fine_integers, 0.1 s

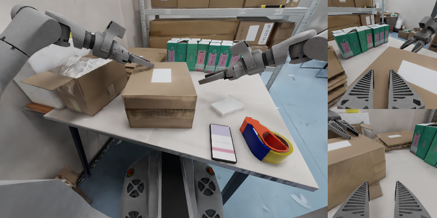R 367 -178 861, 47 70 -54, 81 -58 -5, 72. L 388 95 937, 41 -76 -50, -88 -48 0, 43. Base. Camera -233 27 1162, 78 0 -63, -1 -100 -2
36712,-17783,86103,-21573,-10713,-11391,7214,38806,9469,93706,20168,-12059,11722,4263,0,0,0

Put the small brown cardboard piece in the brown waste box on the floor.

36040,-16795,84621,-21435,-11783,-10713,7176,38810,9460,93724,20179,-12057,11720,4355,-3,0,2
